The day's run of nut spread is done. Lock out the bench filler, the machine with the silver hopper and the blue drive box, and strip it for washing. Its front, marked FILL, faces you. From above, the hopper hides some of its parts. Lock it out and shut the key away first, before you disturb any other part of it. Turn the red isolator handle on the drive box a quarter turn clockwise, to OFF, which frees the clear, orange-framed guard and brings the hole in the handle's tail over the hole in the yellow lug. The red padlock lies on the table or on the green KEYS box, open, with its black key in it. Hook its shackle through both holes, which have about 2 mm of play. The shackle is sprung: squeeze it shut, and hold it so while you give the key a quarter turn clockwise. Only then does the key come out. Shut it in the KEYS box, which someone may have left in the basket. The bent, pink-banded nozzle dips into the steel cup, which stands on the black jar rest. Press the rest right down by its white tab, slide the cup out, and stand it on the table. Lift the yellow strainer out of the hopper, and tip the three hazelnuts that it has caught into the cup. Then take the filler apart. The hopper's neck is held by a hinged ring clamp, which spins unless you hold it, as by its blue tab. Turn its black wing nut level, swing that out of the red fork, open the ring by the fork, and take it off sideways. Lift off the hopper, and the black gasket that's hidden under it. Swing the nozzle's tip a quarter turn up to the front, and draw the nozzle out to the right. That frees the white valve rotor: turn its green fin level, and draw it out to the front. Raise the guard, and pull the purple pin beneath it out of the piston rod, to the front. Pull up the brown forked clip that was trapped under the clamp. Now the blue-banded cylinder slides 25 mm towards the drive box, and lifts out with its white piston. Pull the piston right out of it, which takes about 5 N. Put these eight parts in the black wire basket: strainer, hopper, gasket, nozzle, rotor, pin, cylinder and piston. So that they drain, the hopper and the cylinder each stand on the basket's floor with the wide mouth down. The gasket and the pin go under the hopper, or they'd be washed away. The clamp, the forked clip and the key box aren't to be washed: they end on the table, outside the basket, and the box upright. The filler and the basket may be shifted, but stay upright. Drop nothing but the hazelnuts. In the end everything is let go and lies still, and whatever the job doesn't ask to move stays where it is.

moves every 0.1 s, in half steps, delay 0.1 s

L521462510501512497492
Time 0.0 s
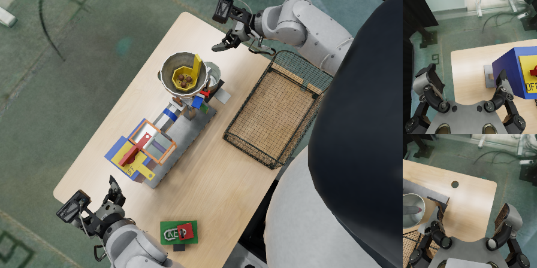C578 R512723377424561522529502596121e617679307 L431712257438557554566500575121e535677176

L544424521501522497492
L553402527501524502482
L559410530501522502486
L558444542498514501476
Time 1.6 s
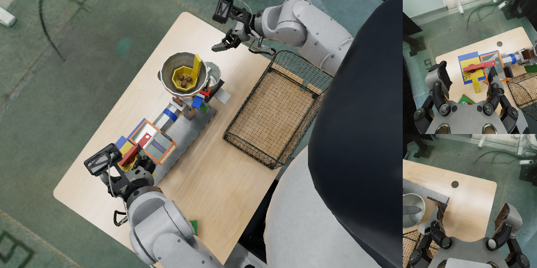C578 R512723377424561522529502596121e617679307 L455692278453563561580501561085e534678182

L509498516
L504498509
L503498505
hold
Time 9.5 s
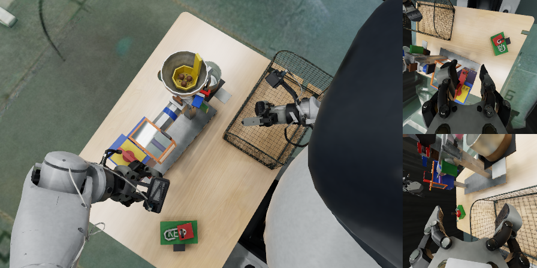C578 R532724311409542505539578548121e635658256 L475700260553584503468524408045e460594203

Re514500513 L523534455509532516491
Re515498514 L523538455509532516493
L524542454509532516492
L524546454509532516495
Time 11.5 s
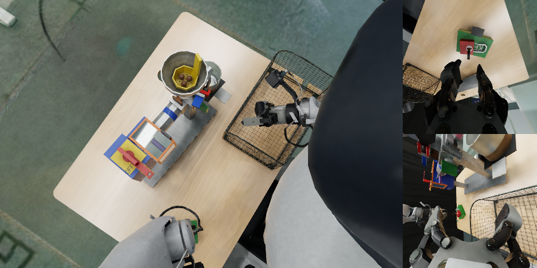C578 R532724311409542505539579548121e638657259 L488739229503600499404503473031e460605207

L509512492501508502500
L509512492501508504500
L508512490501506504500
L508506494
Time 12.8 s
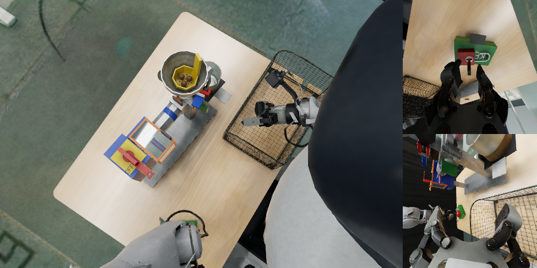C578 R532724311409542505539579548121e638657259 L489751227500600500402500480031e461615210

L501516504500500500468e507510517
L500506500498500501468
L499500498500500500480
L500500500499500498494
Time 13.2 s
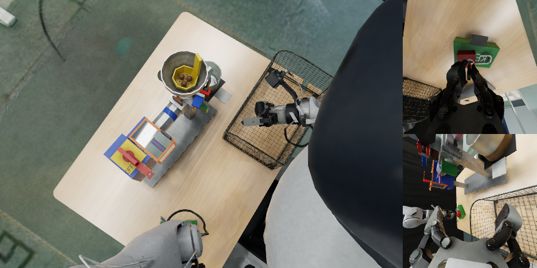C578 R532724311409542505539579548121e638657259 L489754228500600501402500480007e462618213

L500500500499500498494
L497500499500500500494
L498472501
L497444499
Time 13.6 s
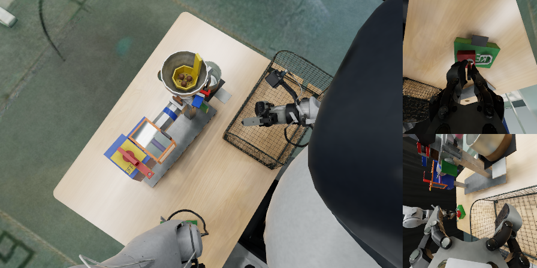C578 R532724311409542505539579548121e638657259 L489753228500600500402500480007e462616212

L496430501
L496430501
L497456499
L497484499
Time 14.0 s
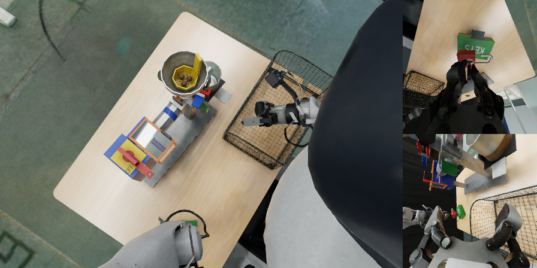C578 R532724311409542505539579548121e638657259 L489741228500600501402501481007e461607210

hold
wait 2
L494498502494486492494
L491498504488474482494
L484496519488468482494
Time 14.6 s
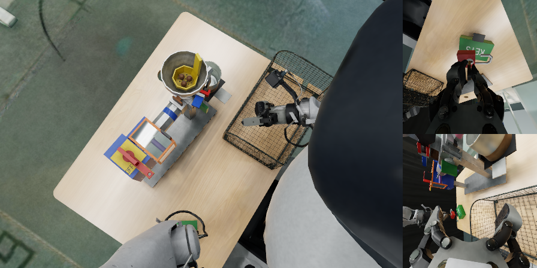C578 R532724311409542505539579548121e638657259 L490740227505600496403504474007e460605209

L486494522489468484494
L493492522490468482494
L498490518490468482494
L499488520490468482494
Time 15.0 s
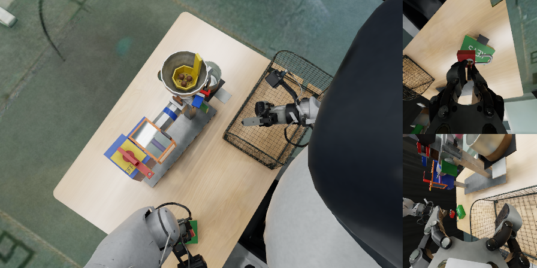C578 R532724311409542505539579548121e638657259 L488739229520597490413513452007e460605206

L501488523491468480494
L503488522491466480494
L503488522490466482494
L506486523490468482494
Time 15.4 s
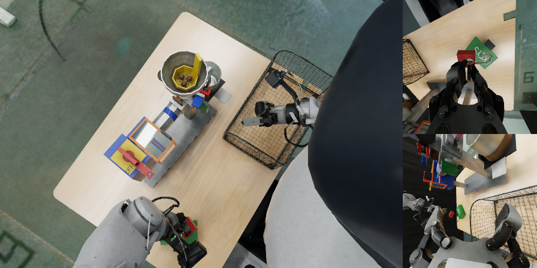C578 R532724311409542505539579548121e638657259 L489736233536593489429519432007e459607204

L506484523490468482494
L505484521489466481494
L506484520489466481494
L508486522490466482494
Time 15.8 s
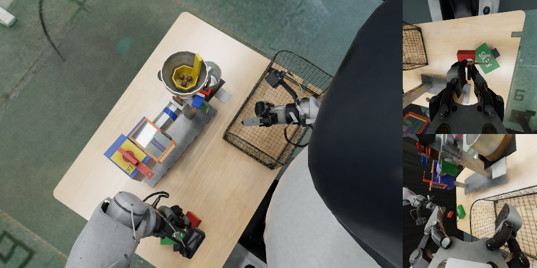C578 R532724311409542505539579548121e638657259 L491733236551586491450521416007e459610202

L508484522490468482494
L508482522491468480494
L508482522491468480494
L509484520489466481494
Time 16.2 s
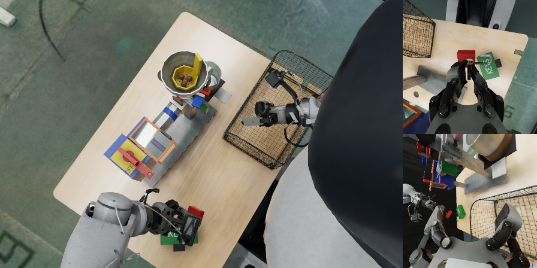C578 R532724311409542505539579548121e638657259 L494729240563578498474519405007e459613200

L510482522489468481494
L509482520489468481494
L508482522489468481494e502520474
L509482520491468480494e501522473
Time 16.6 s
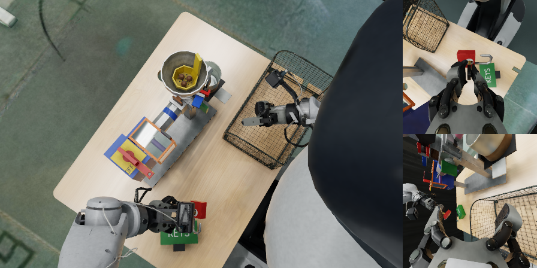C578 R532724311409542505539579548121e638657259 L496725244573568507499512401007e459616197

L510480522492466478494
L511480519490468478494
L508480519488468479494
L505488514494482487494
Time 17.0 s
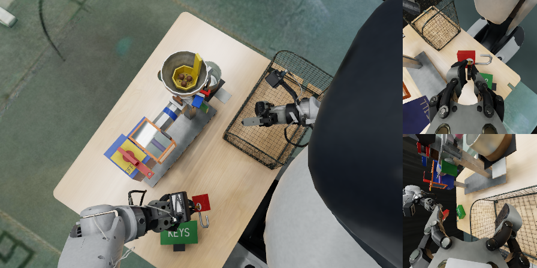C578 R532724311409542505539579548121e638657259 L498721248579558520523502403007e459620193

L502492511496484491494
L505488514494482487494
L505488511494480487494
L503494508497488492494
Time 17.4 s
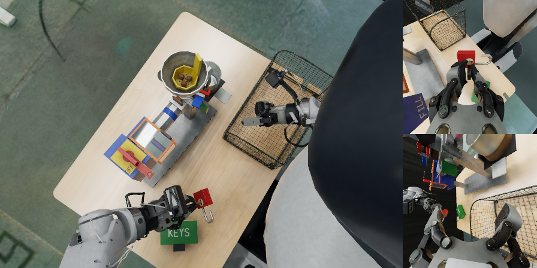C578 R532724311409542505539579548121e638657259 L499719250581552528536495407007e460621190

L503494508497488492494
L504490512496484488494
L504488512495482486494
L503492508495486489494
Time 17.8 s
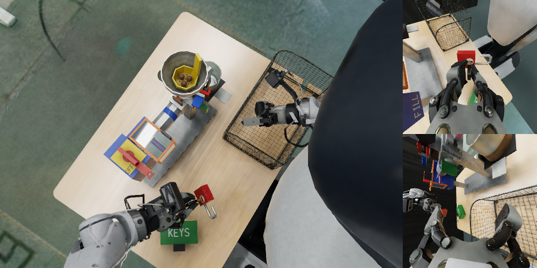C578 R532724311409542505539579548121e638657259 L500717252581547535544489411007e460622188

L501496504498494497494
hold
hold
L498498504
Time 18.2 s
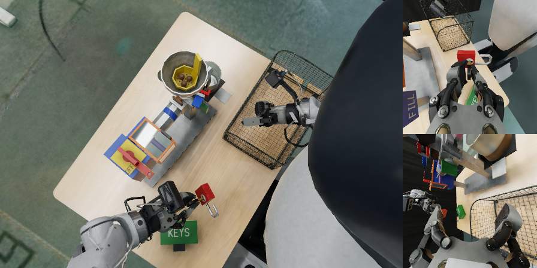C578 R532724311409542505539579548121e638657259 L501717252581545537547486413007e460623187

L498498504
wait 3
L501492509496488491494
L505484514491474480494
L510484510489470476494
L511486509489472476494
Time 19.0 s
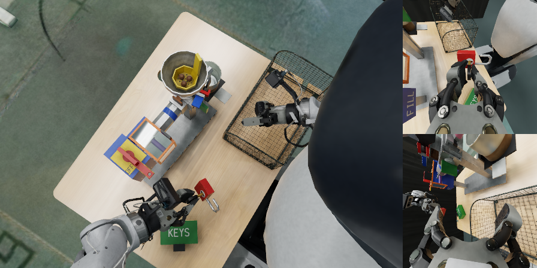C578 R532724311409542505539579548121e638657259 L500714255580540545556479420007e461624185

L511484512490472475494
L510484510489472474494
R516486501499490513500 L508486509489472474494e502500492
R532472504497482527500 L507488507489472474494e501498494
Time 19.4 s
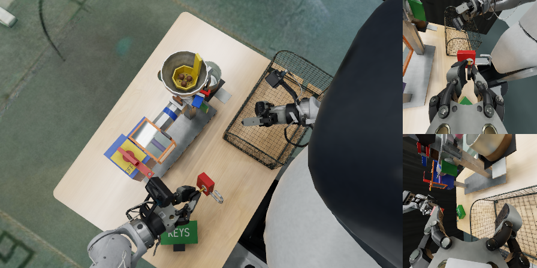C578 R532723310408540504537580548121e639657260 L501711258575530559566462435007e462625181

R547474511497478527500 L508490504487474475494
R544474511497478527500 L506490505489474474494
R540468512491478526500 L507490503491474472494
R537464511487476524500 L506492501489474474494
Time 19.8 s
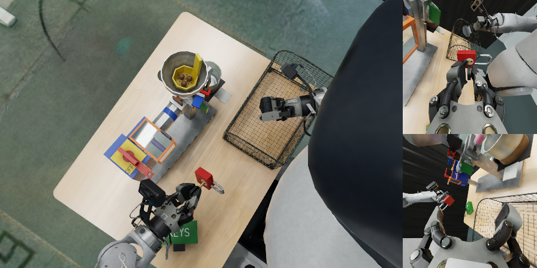C578 R540716311402519489512587547121e646657272 L501708261566521572569446452007e462625179

R528460510482476520494 L503492501489474474494
R519458506478476518494 L502492499490474471494
R506454501474476511494 L501496497491474470494
R496454498472478505500 L501498497492474471494
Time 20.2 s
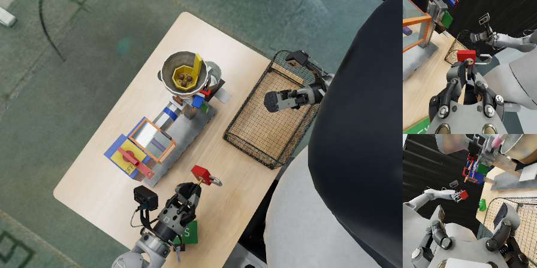C578 R544706313403501474492594533116e652656290 L500706262555514583564430470007e463626175

R481454486470480499500 L498498497492474471494
R468456481468482493500 L494496495493474468494
R452462470470486489495 L491500494494476470494
R442468465474490487495e490512507 L492502491493478473494
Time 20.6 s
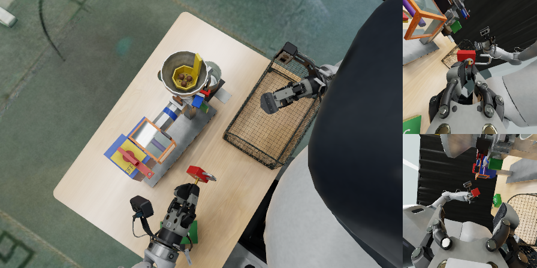C578 R540698311407496464492599509113e654653303 L498705262540509591553417484007e464628173

R453474471483496493500e489516495 L494502492496486481494
R451480471488500494500 L494504492497488482494
R445494463489502488500 L490506492496486481494
R437490454489500488500 L489506491495484479494
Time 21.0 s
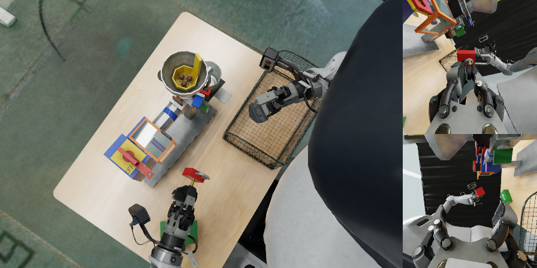C578 R530696305408501462502600497109e652655304 L496705261530506595541409492007e465630172

R458490471494500495500 L494504492496490488494
R460494470498502497500 L493506490498490487494
R451506464497506492500 L485508489499486481494
R440502452497506492500 L484512487498484480494
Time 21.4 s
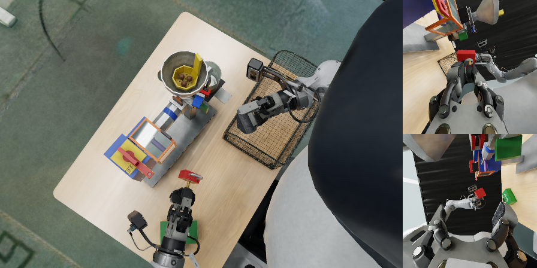C578 R521696299407506463509599493109e649659302 L493706260522504597531405497007e466631171

R460496470 L492508491496492488494
R460498467501504497500 L490510490498492487494
R453512460504506495500 L482510488500488483494e545530428
R445510448504506495500 L473514482498482480494
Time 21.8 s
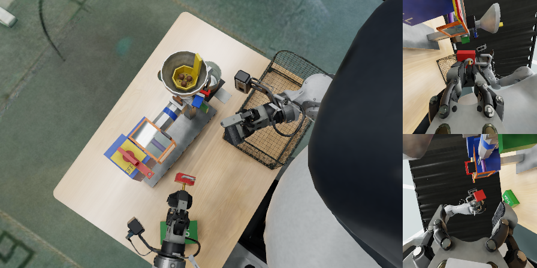C578 R512698291406511467514599493109e644664298 L491707258516503599521402500007e468633167

R463504467 L477506484498486487494
R463506467504506499500 L480506489501490487494e540522456
R456518460508508497500 L476510490501488484494e550530453
R450518449508508497500 L468514481500484483494
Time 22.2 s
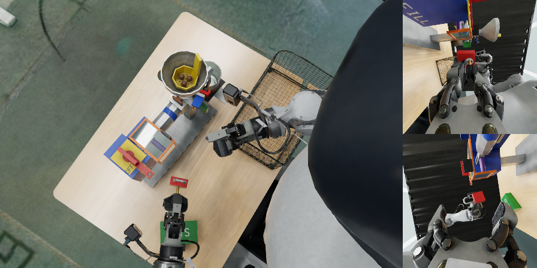C578 R504701284405516472517598496109e639668293 L486709256508502600509400502007e477638156

R465510466504506499500e472516463 L480512485499490488494
R471506472503504501500 L484506499499496496494
R473510475506504498500 L487502506
R475510474506504498500 L487502509
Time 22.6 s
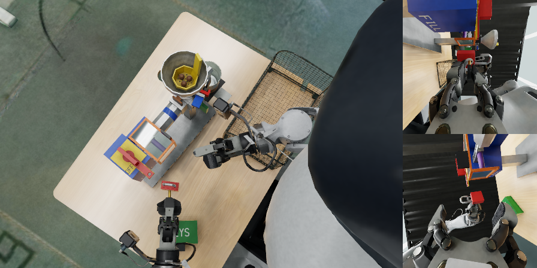C578 R497705277405518476519598500109e634672286 L482711254501503600502400503007e482641151

R478506479 L490502510502500499494e511510498
R483504483503504501500 L493502507e514512493
R486504487 L495502503
R488504486503502501500 L498502504
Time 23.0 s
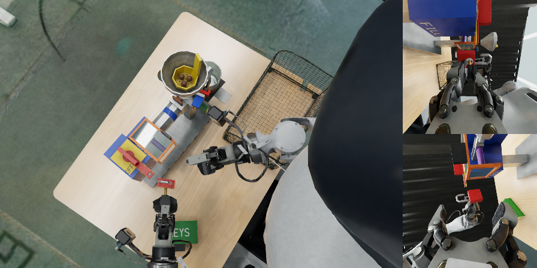C578 R493706273404520479520598503109e631673283 L479711256501502600502400502007e483643151

R489504491 L496502505
R488502489503502501500 L496502505499498498494
R486502490 L495502506e513508494
R490500492 L498500504e516510491
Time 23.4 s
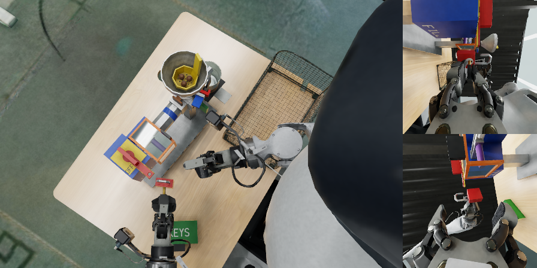C578 R491708271404520481520598504109e629674282 L478711256501503600502400503007e483643151

R496500498
hold
hold
hold
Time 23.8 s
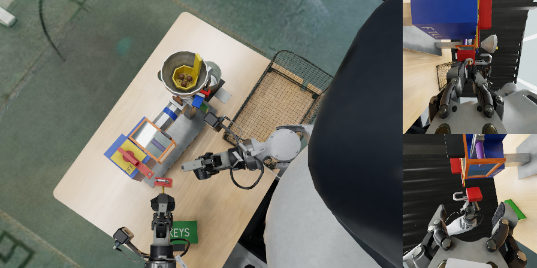C578 R491708271404520481520598504109e628674281 L478711256500502600502400502007e485644150

L496500508
L487500514
L488496511
L488498508
L490500510e512512496
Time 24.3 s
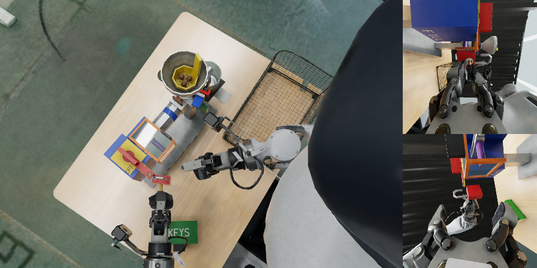C578 R491708271404520481520598504109e628674281 L476711258500502600501400502007e485645151

L488498511e515514497
L487498509
L488500508
L490500510
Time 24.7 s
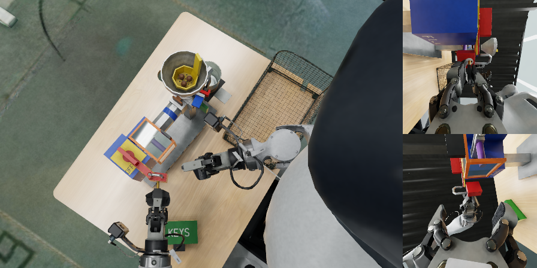C578 R491708271404520481520598504109e628674281 L474711260500503600501400503007e486646151

L490498507
L495498503e508506497
Le508506497
hold
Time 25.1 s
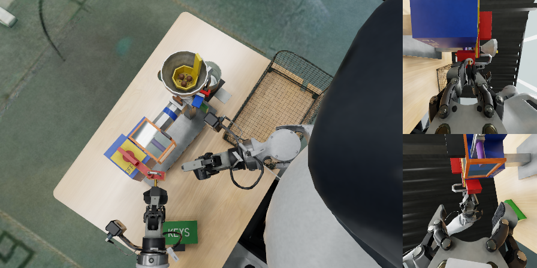C578 R491708271404520481520598504109e628674281 L473711261500503600501400503007e486647151

hold
hold
R487500495 L502502499
R473502489
R467502487 L501504497
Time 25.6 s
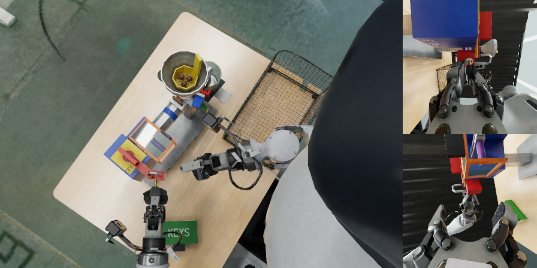C578 R489708270404520481520598504109e627675281 L473711261500503600501400503007e487648151

R465502488 L502508499
R462504487 L500510500e516516499
R460504488 L502510499e520518498
R462506490 L499506498
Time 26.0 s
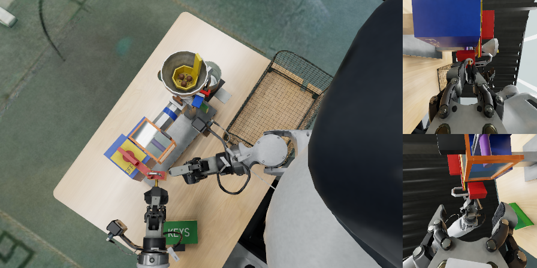C578 R482709267404520481520598504109e621677279 L473712261501502600501400502007e488649151

R467504494 L499504498
R472504495
R483502497
R486502497 Le514508495
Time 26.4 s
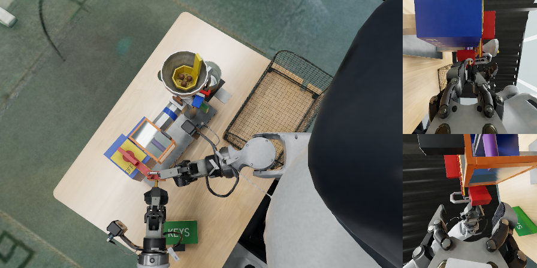C578 R476710266404520481520598504109e615679279 L473713261500502600501400502007e490650151

R486504497 Le518510495
R486504497
R486504497
R486504497
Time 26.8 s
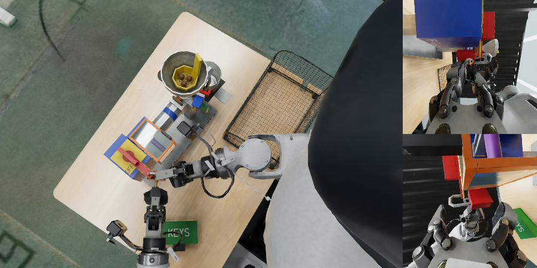C578 R474710266404520481520598504109e612680278 L473713261500502600501400502007e492651150

R486502497
R492500498
Le511506498
Le511506498
